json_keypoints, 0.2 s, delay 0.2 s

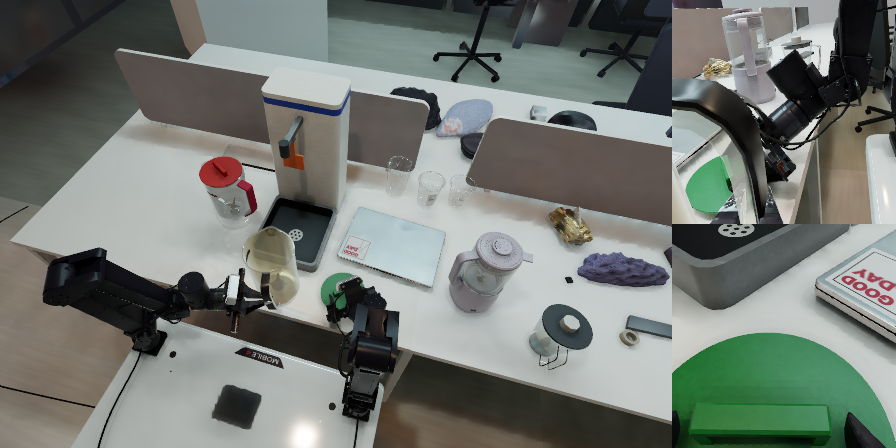R 290 -188 30, 70 58 -42, 64 -77 0, 87. L 149 -14 168, 28 -96 0, -95 -27 -13, 11. Camera -210 -290 1056, 58 15 -80, 27 -96 1
{"right": {"points": [206.7, -258.1, 80.8, 256.0, -147.2, 30.3, 324.5, -229.8, 29.8]}, "left": {"points": [116.2, 101.3, 167.8, 134.6, -18.3, 165.7, 164.1, -9.8, 169.6]}}

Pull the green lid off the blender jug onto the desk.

{"right": {"points": [206.6, -258.2, 80.7, 255.8, -147.2, 30.1, 324.5, -230.2, 29.6]}, "left": {"points": [116.4, 101.7, 164.3, 141.4, -16.1, 161.2, 160.4, -10.4, 164.0]}}
